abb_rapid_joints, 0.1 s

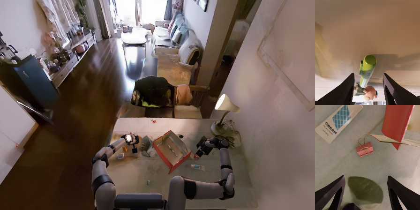R joints -21 69 -6 -83 -20 -59 -80, 438 -423 140, 7 13 -99, 68 72 14, 59. L joints -55 24 -66 -61 -69 -26 -45, 576 155 25, 39 12 -91, -26 97 1, 39. Camera -117 -56 1207, 71 -1 -71, 1 -100 2
T_ROB_R: MoveAbsJ [-21.1,68.6,-5.7,-83.0,-19.6,-59.0,-80.0], vmax, fine, tool0;
T_ROB_R: g_MoveTo 59.2;
T_ROB_L: MoveAbsJ [-54.9,23.5,-66.1,-61.2,-68.9,-25.8,-45.1], vmax, fine, tool0;
T_ROB_L: g_MoveTo 38.8;

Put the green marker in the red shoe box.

T_ROB_R: MoveAbsJ [-20.2,69.4,-5.6,-84.2,-19.5,-57.9,-79.3], vmax, fine, tool0;
T_ROB_R: g_MoveTo 59.8;
T_ROB_L: MoveAbsJ [-53.7,20.8,-64.5,-57.0,-71.2,-26.9,-43.2], vmax, fine, tool0;
T_ROB_L: g_MoveTo 36.5;
